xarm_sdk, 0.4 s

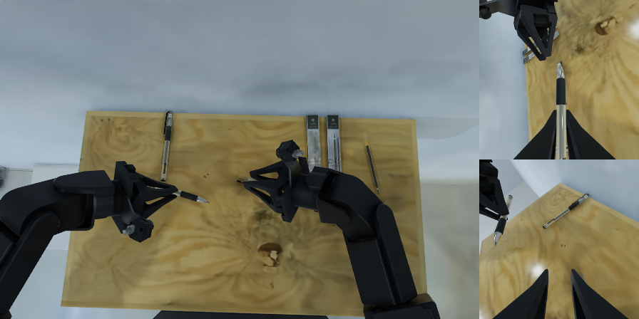R 492 -8 76, 23 86 -45, 80 -43 -41, 24. L 462 136 110, 19 -80 -56, -79 21 -57, 10. Camera 364 10 816, 22 1 -98, 2 -100 0
right.set_servo_cartesian([492.4, -8.1, 76.2, -137.7, -52.4, 25.8])
right.set_gripper_position(206)
left.set_servo_cartesian([462.5, 135.8, 110.3, -134.5, -36.4, -136.3])
left.set_gripper_position(83)

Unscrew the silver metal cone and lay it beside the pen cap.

right.set_servo_cartesian([467.5, 8.8, 90.9, -115.6, -44.4, 3.2])
right.set_gripper_position(218)
left.set_gripper_position(0)
